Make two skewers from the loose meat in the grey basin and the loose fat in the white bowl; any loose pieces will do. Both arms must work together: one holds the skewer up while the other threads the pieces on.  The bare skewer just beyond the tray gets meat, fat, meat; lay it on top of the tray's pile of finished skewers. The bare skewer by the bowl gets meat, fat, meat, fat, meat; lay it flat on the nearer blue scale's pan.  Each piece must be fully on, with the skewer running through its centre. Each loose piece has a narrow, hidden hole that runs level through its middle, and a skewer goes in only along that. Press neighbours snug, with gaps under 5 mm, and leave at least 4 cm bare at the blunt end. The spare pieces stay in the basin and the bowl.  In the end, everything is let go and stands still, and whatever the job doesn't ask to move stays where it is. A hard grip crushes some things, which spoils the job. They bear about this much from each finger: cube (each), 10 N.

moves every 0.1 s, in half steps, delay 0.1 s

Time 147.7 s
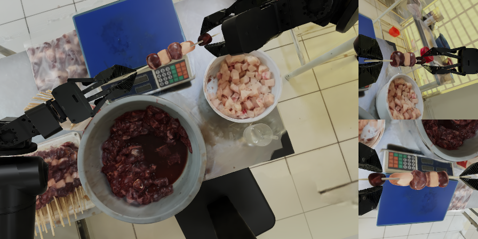C586 R514614303446582517463459583025e626552264 L474613284577535553538542418003e425594163

R474498485
R485500490
R493500496
R495500497
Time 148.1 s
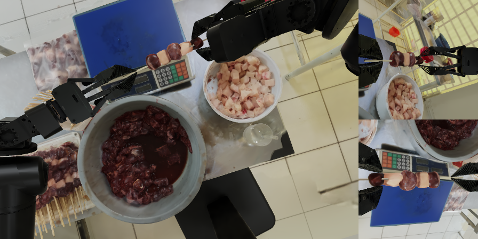C586 R509614301446582517462459583025e622552266 L474613284577535553538542418003e425594163

R497500498
R497500498
R498500496
R498500496
hold
R498500499500498500514
R498500499500498500514
R502502501500500500511
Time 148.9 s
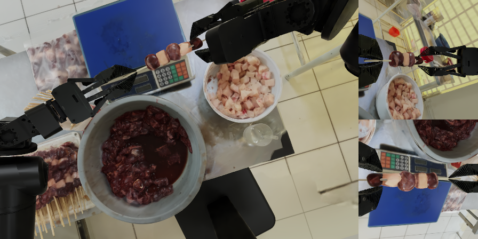C586 R508614300445582516462458582031e622552267 L474613284577535553538542418003e425594163

R503502502500502500505
R503502502
hold
hold
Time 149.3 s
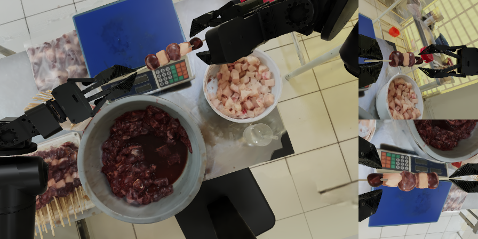C586 R509614300446582516462458583038e623552266 L474613284577535553538542418003e425594163

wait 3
R503496499
R506492499
R515474496
R523460494
R537446491 L499506504498494499498
R549442484 L499510509496488495498
